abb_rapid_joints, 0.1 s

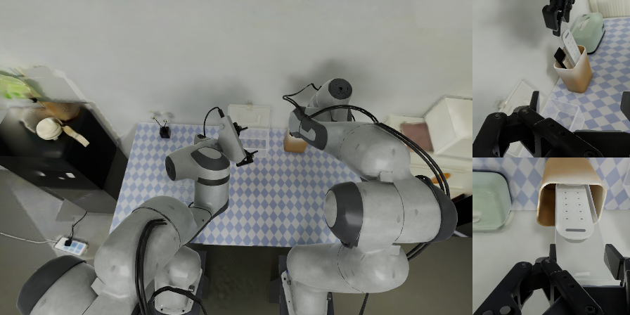R joints -5 -3 5 -135 0 156 -2, 593 -248 266, 40 1 -91, 0 100 1, 56. L joints -13 -36 -19 -159 -114 157 -40, 414 -10 347, 60 -66 -46, -80 -44 -41, 87. Camera -93 23 1136, 48 2 -88, 5 -100 1
T_ROB_R: MoveAbsJ [-5.3,-3.2,5.1,-135.1,0.4,156.0,-1.6], vmax, fine, tool0;
T_ROB_R: g_MoveTo 56.0;
T_ROB_L: MoveAbsJ [-13.2,-35.5,-19.2,-159.0,-114.1,157.4,-39.5], vmax, fine, tool0;
T_ROB_L: g_MoveTo 87.0;

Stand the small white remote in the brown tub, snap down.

T_ROB_R: MoveAbsJ [-5.3,2.2,5.1,-136.1,-3.6,162.3,2.5], vmax, fine, tool0;
T_ROB_R: g_MoveTo 16.4;
T_ROB_L: g_MoveTo 87.6;
